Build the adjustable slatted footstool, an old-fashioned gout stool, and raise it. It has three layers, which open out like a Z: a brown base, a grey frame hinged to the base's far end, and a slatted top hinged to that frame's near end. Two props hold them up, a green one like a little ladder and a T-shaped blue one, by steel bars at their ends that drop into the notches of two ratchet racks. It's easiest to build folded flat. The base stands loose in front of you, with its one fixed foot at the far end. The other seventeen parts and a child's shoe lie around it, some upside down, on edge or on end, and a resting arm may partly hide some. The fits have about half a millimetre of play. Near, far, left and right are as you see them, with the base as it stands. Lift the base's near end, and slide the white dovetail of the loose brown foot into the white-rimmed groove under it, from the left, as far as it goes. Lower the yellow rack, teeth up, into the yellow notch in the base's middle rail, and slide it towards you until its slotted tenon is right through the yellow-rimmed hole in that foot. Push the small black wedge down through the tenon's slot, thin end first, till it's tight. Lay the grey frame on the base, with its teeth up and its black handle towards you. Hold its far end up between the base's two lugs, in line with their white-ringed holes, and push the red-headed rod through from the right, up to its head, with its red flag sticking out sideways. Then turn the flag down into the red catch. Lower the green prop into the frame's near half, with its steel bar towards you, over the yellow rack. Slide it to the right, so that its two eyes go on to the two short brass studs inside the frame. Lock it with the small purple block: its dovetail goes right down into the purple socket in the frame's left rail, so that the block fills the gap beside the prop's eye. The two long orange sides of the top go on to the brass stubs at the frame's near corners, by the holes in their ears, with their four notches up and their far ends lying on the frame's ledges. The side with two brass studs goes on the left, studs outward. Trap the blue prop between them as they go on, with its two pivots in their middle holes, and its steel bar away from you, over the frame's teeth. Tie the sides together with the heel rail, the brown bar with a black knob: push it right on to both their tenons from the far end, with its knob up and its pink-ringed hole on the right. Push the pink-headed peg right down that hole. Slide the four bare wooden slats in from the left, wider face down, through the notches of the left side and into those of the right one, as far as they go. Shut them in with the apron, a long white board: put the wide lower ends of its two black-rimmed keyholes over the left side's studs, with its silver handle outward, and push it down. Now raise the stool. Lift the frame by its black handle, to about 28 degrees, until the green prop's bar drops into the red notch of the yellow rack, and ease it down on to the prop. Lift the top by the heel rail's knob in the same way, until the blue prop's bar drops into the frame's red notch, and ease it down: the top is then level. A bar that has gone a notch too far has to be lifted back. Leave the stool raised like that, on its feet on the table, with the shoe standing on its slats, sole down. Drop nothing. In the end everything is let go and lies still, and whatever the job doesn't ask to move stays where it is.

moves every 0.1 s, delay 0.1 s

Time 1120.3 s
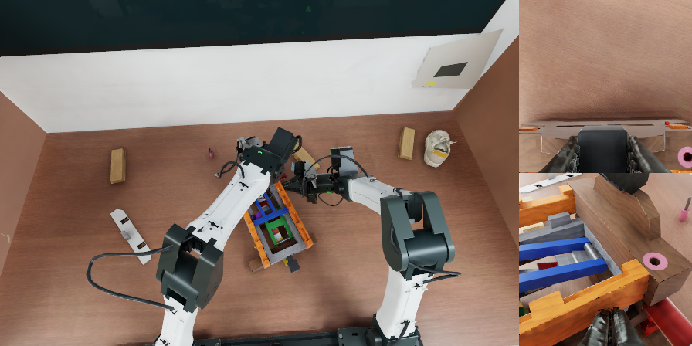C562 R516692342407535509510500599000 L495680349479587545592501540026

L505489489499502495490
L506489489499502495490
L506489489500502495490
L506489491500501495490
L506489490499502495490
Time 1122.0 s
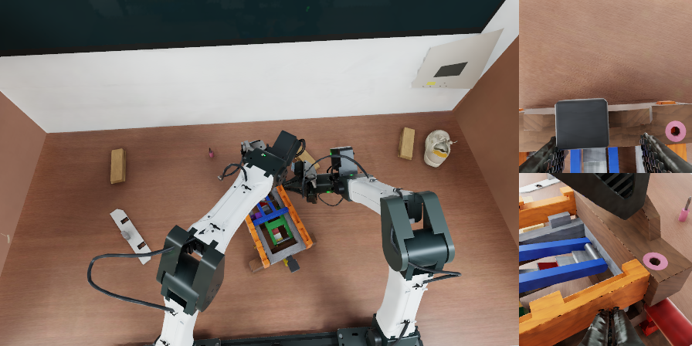C562 R516692342407535509510500600000 L498681346483589543593499537047

L488496509504496503500
L492496507503497502500
L494497506502498501500
L496498505
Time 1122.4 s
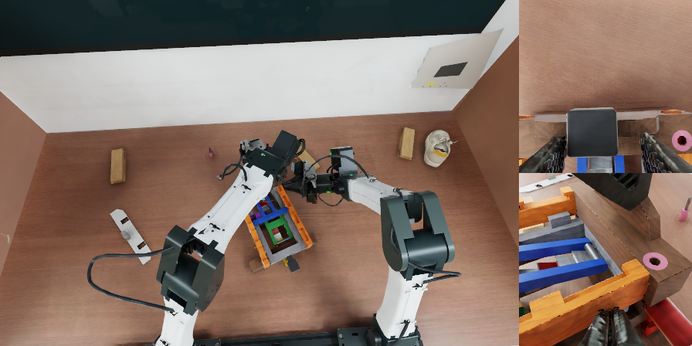C562 R516692342407535509510500600000 L496680347480587545592501539047

L497500503
hold
hold
hold
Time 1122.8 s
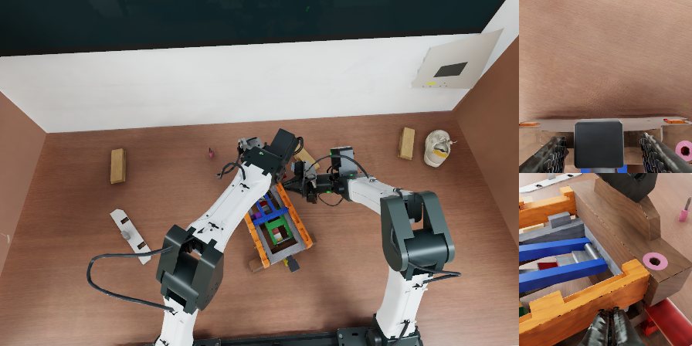C562 R516692342407535509510500600000 L495680348479587546592501539047

hold
R513497505499500500500 L502488496502500499500
R525494510498501500500 L502476493503501498500
R524482506490507500500 L498466495504503497500
R521474502482515501500 L495456497505506496500
R512465491470522502500 L479459514505514496500
